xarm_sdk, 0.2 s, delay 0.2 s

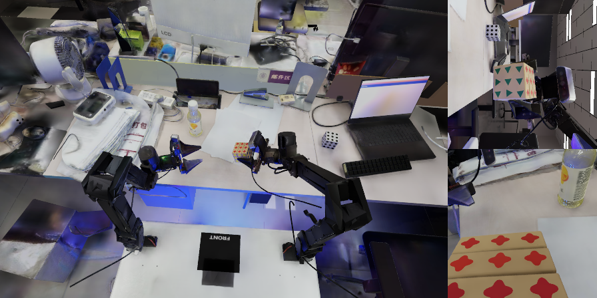R 324 -71 153, 28 88 -38, 94 -33 -8, 57. L 302 99 163, 35 -94 0, 0 0 100, 87. Camera -182 0 941, 55 0 -83, 5 -100 3
right.set_servo_cartesian([324.0, -71.2, 152.6, -168.5, -67.1, 59.9])
right.set_gripper_position(556)
left.set_servo_cartesian([302.3, 98.9, 163.5, 90.2, 0.1, 20.2])
left.set_gripper_position(845)

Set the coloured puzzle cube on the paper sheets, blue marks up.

right.set_servo_cartesian([328.4, -129.5, 131.0, -181.6, -38.0, 65.6])
right.set_gripper_position(158)
left.set_servo_cartesian([296.4, 100.0, 160.8, 90.7, 0.8, 18.4])
left.set_gripper_position(850)
